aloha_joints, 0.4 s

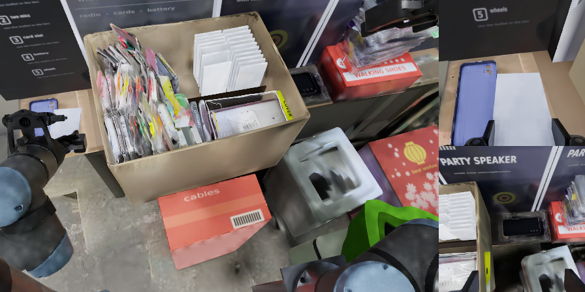R joints -71 -53 -111 -78 81 17, 377 -364 426, 49 0 -87, -1 -100 0, 87. L joints -75 -105 -155 34 77 13, 463 229 68, 70 -4 -71, -6 -100 0, 62. Camera 74 -1 751, 40 -18 -90, -20 -97 10
[-1.308, -1.830, -2.712, 0.585, 1.347, 0.227, 0.71, -1.245, -0.930, -1.940, -1.353, 1.410, 0.290, 0.99]

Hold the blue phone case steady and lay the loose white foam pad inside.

[-1.316, -1.800, -2.711, 0.548, 1.370, 0.213, 0.25, -1.245, -0.930, -1.940, -1.353, 1.410, 0.290, 1.00]
